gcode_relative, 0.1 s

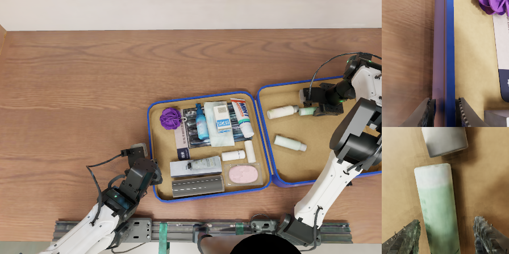R 408 -401 34, 1 20 -98, 100 -3 1, 44. L 206 160 44, 64 -16 -75, 13 -94 31, 15. Camera 18 16 914, 34 2 -94, 1 -100 -2

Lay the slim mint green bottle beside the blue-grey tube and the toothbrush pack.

T1 G91 G1 X0.6 Y0.1 Z0.3 A0.0 B0.0 C0.0 S44.4
T2 G91 G1 X0.0 Y0.0 Z0.0 A0.0 B0.0 C0.0 S7.5
